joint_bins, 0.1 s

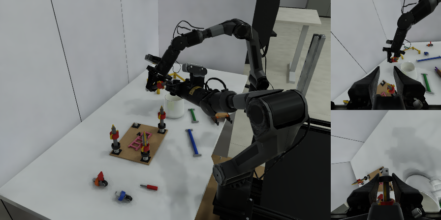R joints 32 111 -90 17 40 49, 416 -15 133, 37 45 -81, -36 -73 -58, 31. L joints -45 61 -25 -25 -25 43, 267 97 231, 81 -56 -16, -58 -74 -35, 36. Camera -31 842 643, 34 -77 -55, -91 -41 0

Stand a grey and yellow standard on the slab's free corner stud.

128 127 129 133 129 130 51 121 137 128 123 115 135 90
